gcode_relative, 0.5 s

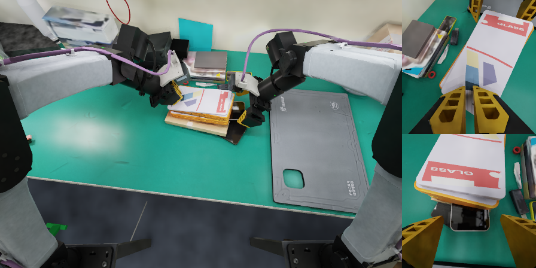R 406 -127 61, 2 58 -81, 100 -6 -2, 93. L 435 61 83, 17 -66 -73, -97 -26 1, 8. Camera 71 -1 568, 43 -1 -90, -1 -100 0

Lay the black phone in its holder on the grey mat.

T1 G91 G1 X0.2 Y1.0 Z-1.3 A-0.3 B0.3 C0.1 S93.0
T2 G91 G1 X-0.2 Y1.1 Z-0.8 A-0.5 B-0.1 C-0.1 S6.8
